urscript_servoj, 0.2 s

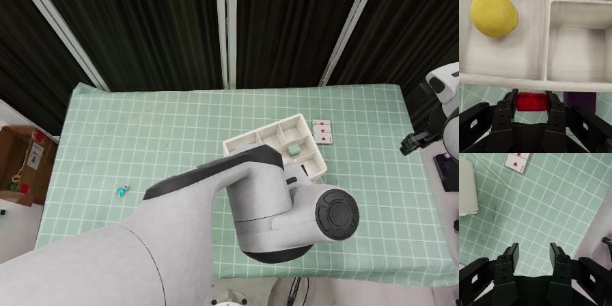R joints 70 -35 -79 -125 -37 113 -60, 490 -410 272, 0 0 -100, 41 -91 0, 41. L joints 15 7 -64 -137 33 140 -144, 358 -113 165, 23 10 -97, 42 -91 1, 35. Camera 202 -8 875, 39 3 -92, 5 -100 -2
servoj([1.2153, -0.6074, -1.3835, -2.1792, -0.6510, 1.9673, -1.0489]) # right
rq_move(133) # right
servoj([0.2532, 0.1282, -1.1156, -2.3872, 0.5791, 2.4399, -2.5165]) # left
rq_move(150) # left

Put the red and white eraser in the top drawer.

servoj([0.2499, 0.1274, -1.1148, -2.3866, 0.5804, 2.4319, -2.5177]) # left
rq_move(110) # left
